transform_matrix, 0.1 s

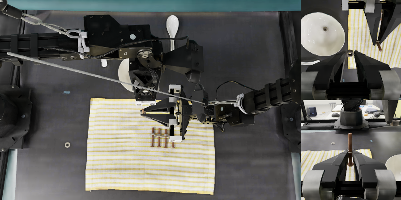R 1 24 97, -1 100 0, 100 1 -1, 4. L 62 27 162, -1 0 -100, -100 -3 1, 13. Camera -162 6 797, 27 1 -96, 2 -100 -1
right matrix: 0.010 1.000 -0.007 0.001 0.000 0.007 1.000 0.024 1.000 -0.010 0.000 0.097; gripper: 0.004
left matrix: 0.032 -0.999 -0.012 0.062 -0.999 -0.032 0.002 0.027 -0.002 0.012 -1.000 0.162; gripper: 0.013

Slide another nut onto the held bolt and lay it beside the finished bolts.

right matrix: 0.010 1.000 -0.007 0.001 0.000 0.007 1.000 0.025 1.000 -0.010 0.000 0.097; gripper: 0.000
left matrix: 0.013 -1.000 -0.010 0.032 -1.000 -0.013 -0.024 0.032 0.024 0.011 -1.000 0.174; gripper: 0.000
